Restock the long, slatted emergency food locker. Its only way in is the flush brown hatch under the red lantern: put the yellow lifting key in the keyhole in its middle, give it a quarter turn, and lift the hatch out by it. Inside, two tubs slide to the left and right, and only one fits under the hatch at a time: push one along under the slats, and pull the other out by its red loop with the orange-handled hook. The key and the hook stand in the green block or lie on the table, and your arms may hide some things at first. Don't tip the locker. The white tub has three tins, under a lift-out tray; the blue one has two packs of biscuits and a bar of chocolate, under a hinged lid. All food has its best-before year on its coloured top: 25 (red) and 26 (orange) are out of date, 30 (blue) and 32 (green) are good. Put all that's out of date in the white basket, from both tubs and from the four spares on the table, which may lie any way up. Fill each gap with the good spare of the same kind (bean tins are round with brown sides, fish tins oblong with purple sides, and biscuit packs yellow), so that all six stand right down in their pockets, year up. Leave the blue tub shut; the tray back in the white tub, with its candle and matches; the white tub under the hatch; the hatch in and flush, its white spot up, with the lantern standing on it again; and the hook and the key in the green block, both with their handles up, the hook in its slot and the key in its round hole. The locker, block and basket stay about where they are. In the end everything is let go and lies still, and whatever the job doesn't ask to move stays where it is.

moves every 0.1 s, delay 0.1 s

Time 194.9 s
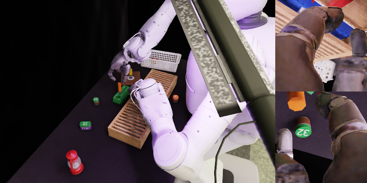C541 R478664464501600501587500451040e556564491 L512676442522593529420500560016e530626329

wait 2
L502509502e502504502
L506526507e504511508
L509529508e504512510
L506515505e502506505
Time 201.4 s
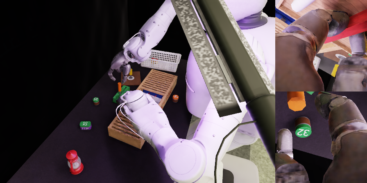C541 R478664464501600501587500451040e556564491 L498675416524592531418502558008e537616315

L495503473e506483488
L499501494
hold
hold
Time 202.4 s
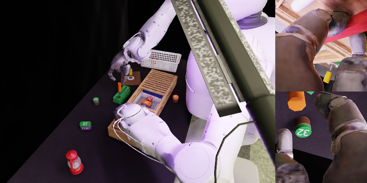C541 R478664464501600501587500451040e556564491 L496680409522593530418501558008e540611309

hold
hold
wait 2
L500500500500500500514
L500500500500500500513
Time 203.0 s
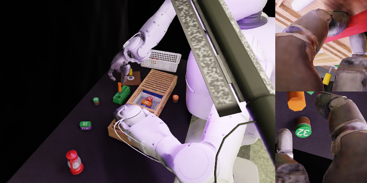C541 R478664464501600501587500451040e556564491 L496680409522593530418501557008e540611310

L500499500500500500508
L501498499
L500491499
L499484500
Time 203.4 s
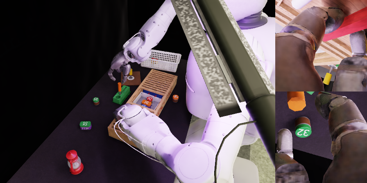C541 R478664464501600501587500451040e556564491 L497679409522593530418501558015e540610309

L499483500
L499486500
L499493500
L499498500
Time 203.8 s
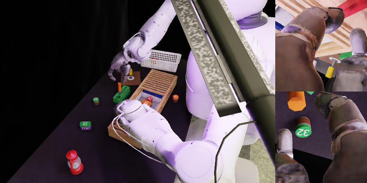C541 R478664464501600501587500451040e556564491 L496673409522593530418501558015e540608308

hold
hold
R500497496497498499500e503502507
R500490490488493498500e509508525
R499478491480488498500e518515544
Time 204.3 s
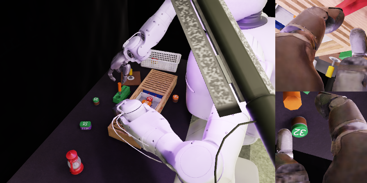C541 R478662462502600493589495456040e558566496 L496673409522593530418501558015e540608308

R500467502477487498500e526520551
R501465514480490500500e528519545
R501476516488495501500e521513529
R501490508495499500500e509505511
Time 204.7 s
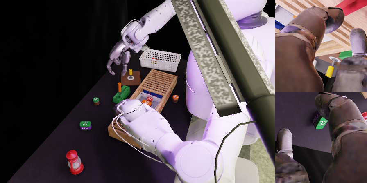C541 R478650465506594467595485472040e566572511 L496673409522593530418501558015e540608308

R501498501
hold
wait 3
R502502498500499500500e500502501
R508509492499498499500e501509503
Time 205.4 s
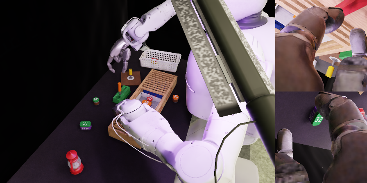C541 R479649465506594466595484473040e568575514 L496673409522593530418501558015e540608308

R516519485498496497500e502518505
R524526479497495496500e503526507
R530529474496494496500e506534509
R534529471496493496500e510540510
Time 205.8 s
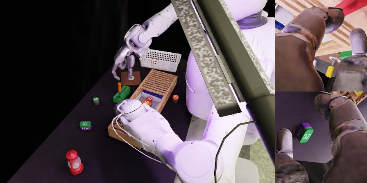C541 R488659456513592463596478481040e570584516 L496673409522593530418501557015e540608308

R536528471496494497500e514545510
R537525474495495498500e520547509
R537521479496496500500e526548509
R534517485497498502500e531547507
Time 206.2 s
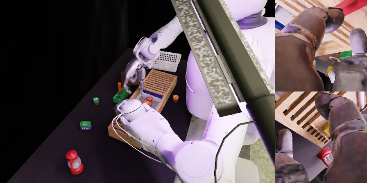C541 R504669444519589458597476491040e579603520 L496673409522593530418501557015e540608308

R531514492498500503500e536544505
R527511501500503504500e540541503
R524509509503505505500e543536502
R522507517505506505500e544529500
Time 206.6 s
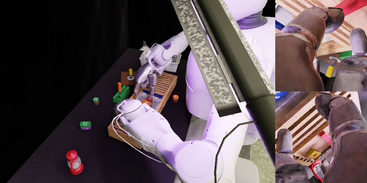C541 R515674444511590458598482488040e594620522 L496673409522593530418501557015e540608308

R520506523506507505500e545523500
R519506527508508506500e544518499
R518504529509508505500e540512499
R516503529509508504500e536508498
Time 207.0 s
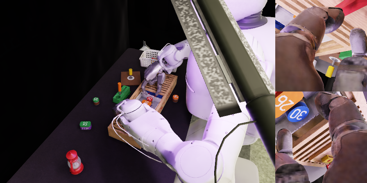C541 R523676454500595468597492476040e612628521 L496673409522593530418501557015e540608308

R514502528509507503500e531504498
R512500523507505502500e524502499
R509500517506504502500e518500499
R505500510504502501500e510500500
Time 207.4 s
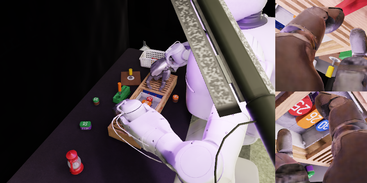C541 R528676464494598479595499468040e622630521 L496673409522593530418501557015e540608308

R502500504e504500500
hold
hold
hold
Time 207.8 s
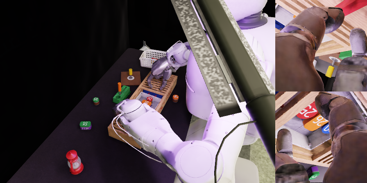C541 R529676465493598480595500468040e623631520 L496673409522593530418501557015e540608308

hold
R496503496501501500500
R493505492502501500500
R492505490503501499500
R491505491503501499500e493522479
R491505490502501499500e496523476
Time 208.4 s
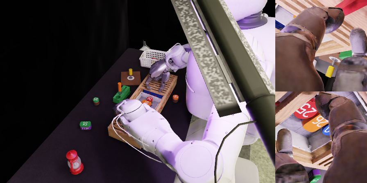C541 R525678462494599485594500466040e620635516 L496673409522593530418501557015e540608308

R493507490502501499500
R494508492
R495508493501501499500
R495507494502501499500e500515480
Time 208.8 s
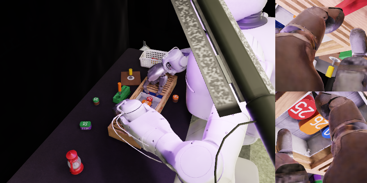C541 R523681458495599487594500465040e618642508 L496673409522593530418501557015e540608308

R495507495e501514480
R496506494
R496505495501500500500
R497505496
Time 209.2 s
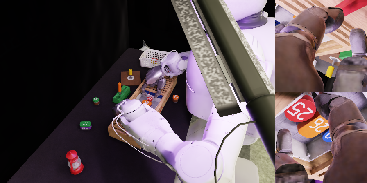C541 R521684456496599489594500465040e618646502 L496673409522593530418501557015e540608308

R497504497501501500500e499507489
R497502498e500507489
R499503498
R500504500
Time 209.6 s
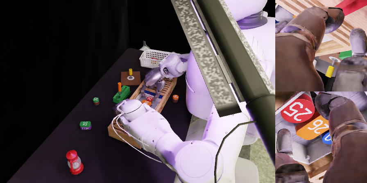C541 R520685455496599490593500464040e617648500 L496673409522593530418501557015e540608308

R500505499
R500504500
R500504500
R500504500
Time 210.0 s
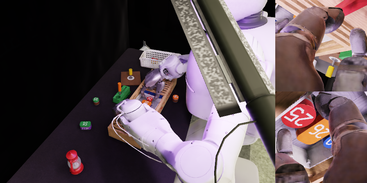C541 R520687455496599490593500464040e617648500 L496673409522593530418501557015e540608308

R500503500
R500503500
R500504499
R500504499
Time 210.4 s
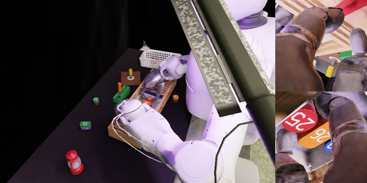C541 R520689455496599490593500464040e617648500 L496673409522593530418501557015e540608308

R500504500
R499503500
R499503500
R500503500
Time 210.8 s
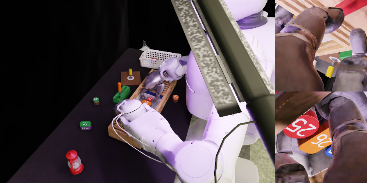C541 R520690455496599490593500464040e618648500 L496673409522593530418501557015e540608308

hold
hold
hold
hold
R500500500500500500469
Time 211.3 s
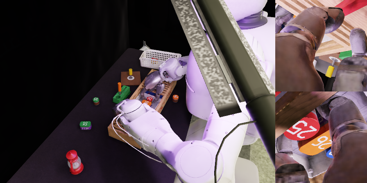C541 R520690455496599490593500464040e618648500 L496673409522593530418501557015e540608308

R500500500500500500469
R500500500500500500483
R500500500500500500483
R500500500500500500483
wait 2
R500488500
R500477500
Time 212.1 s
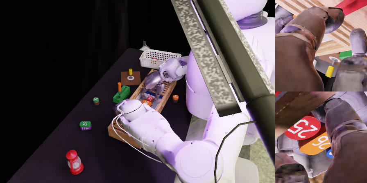C541 R520689455496599490593500464031e617648500 L496673409522593530418501557015e540608308

R499470500
R499466500
R500471500
R500478500
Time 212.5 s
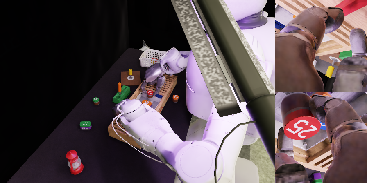C541 R520676455496599490593500464031e616648499 L496673409522593530418501557015e540608308

R500488500
R499496500
hold
hold
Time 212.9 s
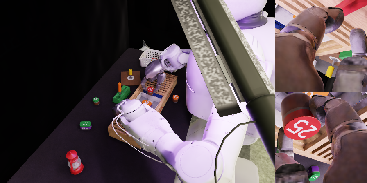C541 R520673455496599490593500464031e616648499 L496673409522593530418501557015e540608308

hold
R501498506e500498504
R503491518501499500490e502491517
R507481533502497499490e505481531
R510472543503497499490e508472541
R513465545504496500490e511465544
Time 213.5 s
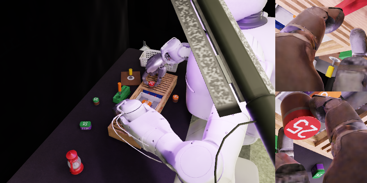C541 R523665467497600492594500467031e618641508 L496673409522593530418501557015e540608308

R516461542504495500490e514460542
R518463534504496500490e515461535
R516470525504497500490e513467526
R510481514502497499490e508479515
